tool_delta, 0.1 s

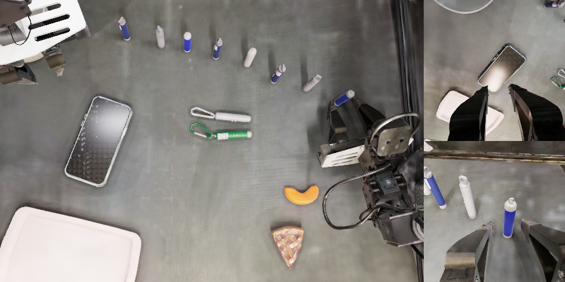R 289 669 178, -19 34 92, 98 -2 21, 33. L -182 506 170, -2 100 0, 93 2 38, 26. Camera 701, 7 98 16, 100 -7 0

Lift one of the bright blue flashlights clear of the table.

R501501501499501501499 L500500500500500500501
